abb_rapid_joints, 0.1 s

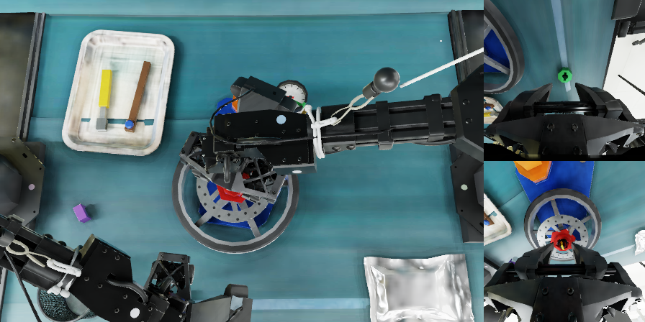R joints 0 29 -15 1 76 115, 0 21 103, 1 -1 -100, -43 -90 0, 42. L joints -29 18 14 0 59 -24, -192 116 60, 0 0 -100, -99 11 0, 55. Camera -163 5 775, 28 1 -96, 0 -100 -1
T_ROB_R: MoveAbsJ [0.4,29.4,-15.0,0.6,75.7,115.0], vmax, fine, tool0;
T_ROB_R: g_MoveTo 41.8;
T_ROB_L: MoveAbsJ [-28.6,17.5,14.1,-0.1,58.5,-23.7], vmax, fine, tool0;
T_ROB_L: g_MoveTo 55.1;

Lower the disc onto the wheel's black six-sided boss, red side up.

T_ROB_R: MoveAbsJ [0.5,29.1,-14.6,0.5,74.9,115.2], vmax, fine, tool0;
T_ROB_R: g_MoveTo 55.1;
T_ROB_L: MoveAbsJ [-28.7,19.1,14.3,-0.1,56.5,-19.6], vmax, fine, tool0;
T_ROB_L: g_MoveTo 55.6;
